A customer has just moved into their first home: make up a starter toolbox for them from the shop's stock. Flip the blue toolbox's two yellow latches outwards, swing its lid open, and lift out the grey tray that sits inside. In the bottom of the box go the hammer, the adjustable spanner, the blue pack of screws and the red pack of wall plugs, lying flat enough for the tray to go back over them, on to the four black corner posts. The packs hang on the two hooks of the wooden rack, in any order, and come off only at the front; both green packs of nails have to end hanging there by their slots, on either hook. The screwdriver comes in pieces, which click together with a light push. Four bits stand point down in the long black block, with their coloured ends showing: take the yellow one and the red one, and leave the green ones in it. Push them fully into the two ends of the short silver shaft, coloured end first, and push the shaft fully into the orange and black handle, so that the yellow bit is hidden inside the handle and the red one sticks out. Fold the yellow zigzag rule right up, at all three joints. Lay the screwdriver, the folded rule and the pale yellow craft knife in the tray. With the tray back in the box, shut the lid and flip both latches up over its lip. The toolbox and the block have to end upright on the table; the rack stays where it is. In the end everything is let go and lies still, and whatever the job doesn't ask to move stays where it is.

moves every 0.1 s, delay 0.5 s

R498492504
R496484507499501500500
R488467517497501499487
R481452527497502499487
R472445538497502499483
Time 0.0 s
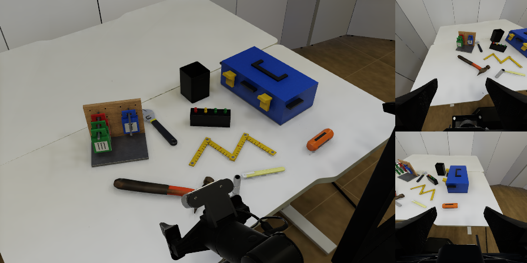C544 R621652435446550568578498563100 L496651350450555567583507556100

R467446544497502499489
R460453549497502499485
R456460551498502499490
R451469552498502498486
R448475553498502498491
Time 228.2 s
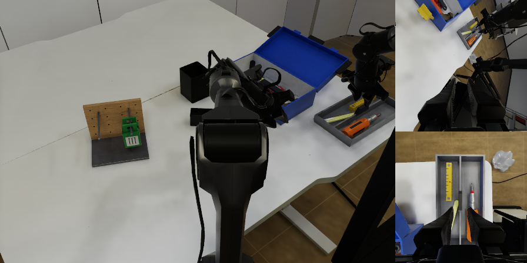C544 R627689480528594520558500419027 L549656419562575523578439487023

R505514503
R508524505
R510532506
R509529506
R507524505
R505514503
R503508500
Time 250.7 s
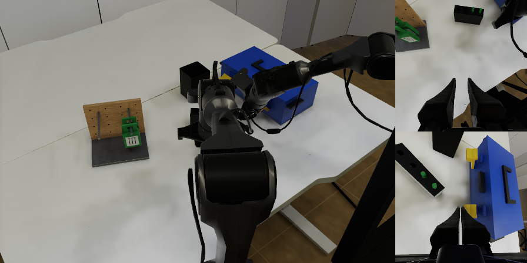C544 R538688471496579561569458558000 L507667408496595531600501510023

R500506501
R501514501
R502525503
R503535503
R506529505
R510517507500500499500
R513502508
R514493509
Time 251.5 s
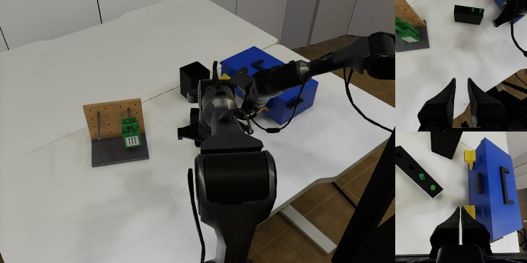C544 R538688472496578562570457558000 L507667408496595531600501510023

R520490514
R525490517
R525496517
R523502515499501497500
R517505510499501497500
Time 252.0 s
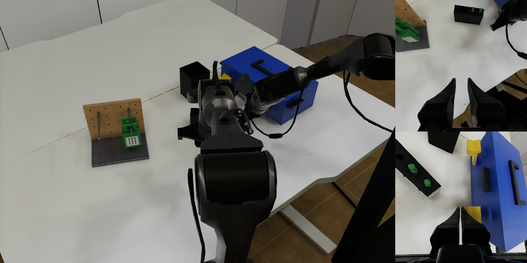C544 R539694473494578562570459559000 L507667408496595531600501510023

R514506507500501497500
R514505507500502496500
R514505507500503496500
R508504502500503496500
R501503497500503496500
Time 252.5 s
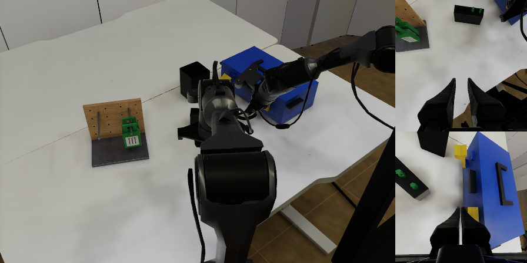C544 R544690477492578562570460559000 L507667408496595531600501510023

R491492492500503497500
R481482487500502498500
R464481501501499500500
R451487515501497503500
R444497531502495504500
R445503542503495504500
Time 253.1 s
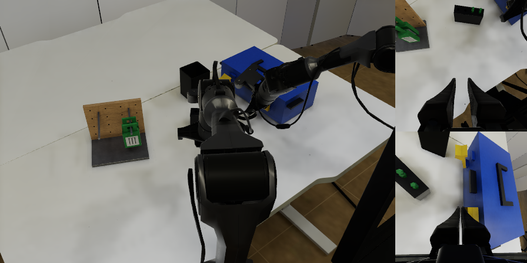C544 R543689477495578563570458558000 L507667408496595531600501510023

R450507550505495504500
R454509552506494504500
R466522538505495503500
R476533524503496502500
R487535511501497502500
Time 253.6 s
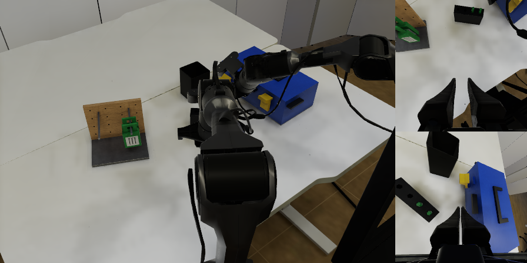C544 R525682487491574567571458557000 L507667408496595531600501510023

R492529505501497502500
R500513506500498502500
R508504508
R515500512
R520497515
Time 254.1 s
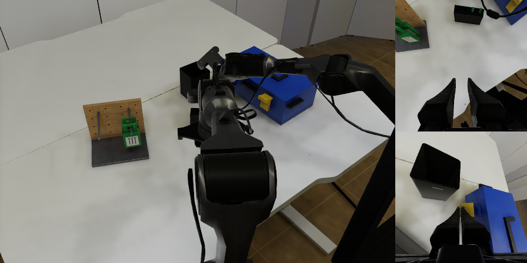C544 R515691504487570571570456556000 L507667408496595531600501510023

R522498517
R525500520
R523503518499503498500
R520506516499504497500
R519509515499504497500
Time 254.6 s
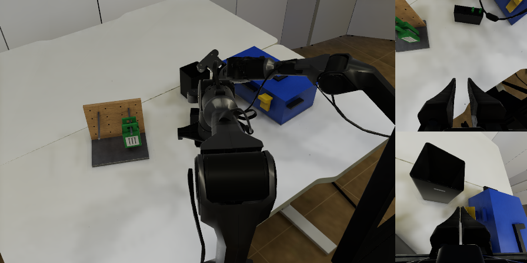C544 R514691505481568570569458559000 L507667408496595531600501510023

R518510514499504496500
R512509509499504496500
R506508503499504497500
R500507499499504497500
R494508493499504497500
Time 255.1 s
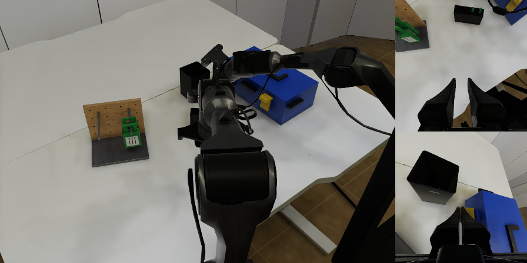C544 R516688506478568570569460560000 L507667408496595531600501510023

R494509493499502498500
R495509493
R495509493
R495509493
R495509493
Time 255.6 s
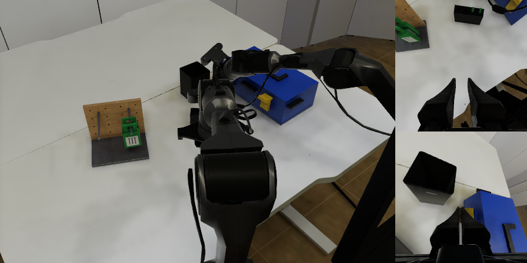C544 R516687507482568572570458557000 L507667408496595531600501510023

R495509493
R496508493
R497508494
R498506496
R499505497
R499503499
R500502500
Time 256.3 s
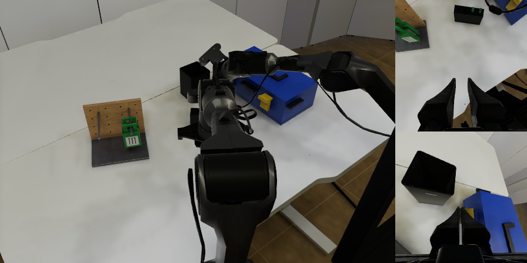C544 R516687507484567572570457557000 L507667408496595531600502510023

R500498501
R500493502
R500493502
R500493502
R500494502
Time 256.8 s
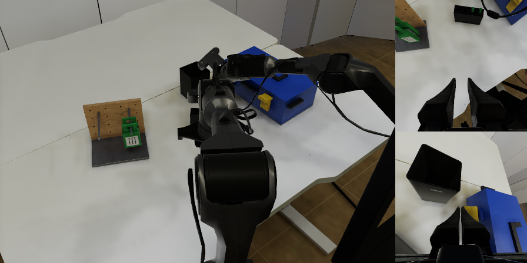C544 R515691505484569570570458558000 L507667408496595531600502510023

R500494502
R500494502
R500495501
R500497501
R500498501
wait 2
R503502503
R505505505
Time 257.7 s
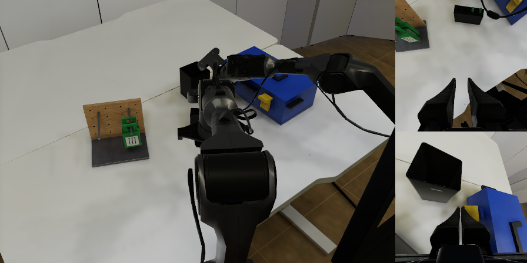C544 R515690505484569570570458558000 L507667408496595531600502510023

R511505509500501499500
R516504514499502498500
R522505518499505497500
R527506521500507496500
R527508520499507495500
R526510518499507495500
R521509513499506495500
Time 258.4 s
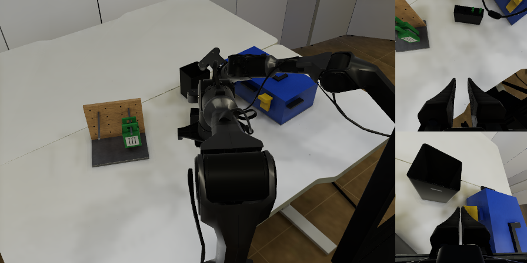C544 R515690505482569571569457559000 L507667408496595531600502510023

R521509513499506496500
R521509513499506496500
R521509513499506496500
R521509513499506495500
R521509513499506495500
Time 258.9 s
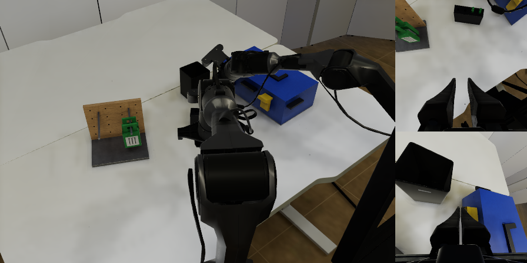C544 R518689508484568571570457557000 L507667408496595531600502510023

R521509513499506495500
R520508512499506496500
R520508512499506496500
R520508512499506496500
R513507507499504497500
R506506501499503497500
R495499492499501499500
R484493484499499500500
R486482481499498500514
R487474478499498501511
R495474475498497501531
R502471475498498502523
R507472474499497502535
R510477474499497502524
R509482476499497502525
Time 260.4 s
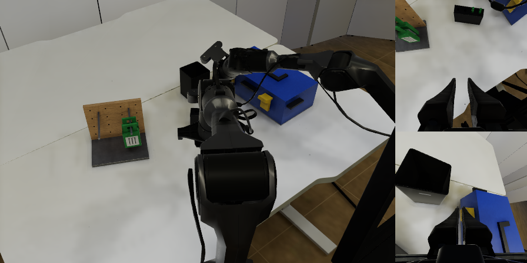C544 R518685507487568572570455556012 L507667408496595531600502510023

R505485478499497502514
R497490483500497503507
R491494487500497503500
R488498489500497503500
R488499490500497503500
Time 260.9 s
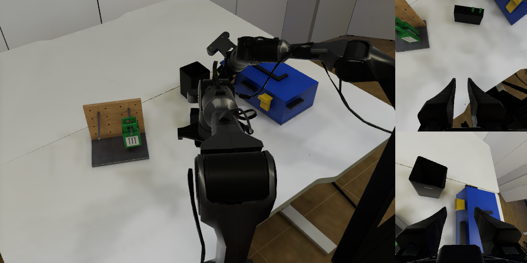C544 R525674501489570571570455556063 L507667408496595531600502510023

R488499490500497503500
R488499490500496503500
R490499492500497502500
R493499495
R497499498
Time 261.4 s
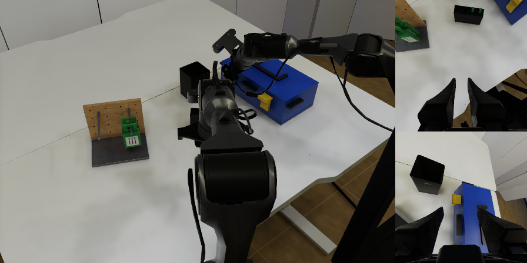C544 R527672499489570571570455555070 L507667408496595531600502510023

R499499500
hold
hold
hold
hold
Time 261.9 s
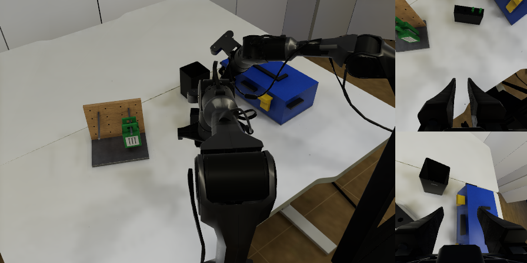C544 R525672496486569571569456557070 L507667408496595531600502510023

hold
hold
hold
hold
hold
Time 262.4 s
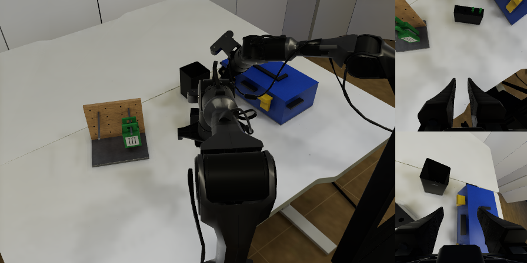C544 R524672496485569570569456557070 L507667408496595531600502510023

hold
hold
hold
hold
hold
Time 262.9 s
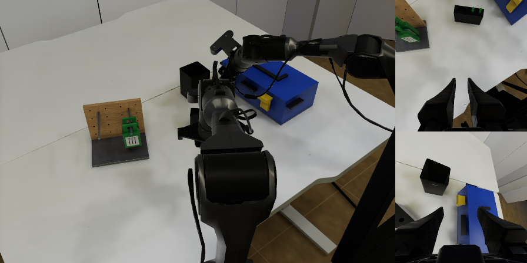C544 R524671496485569571570457557070 L507667408496595531600502510023

done
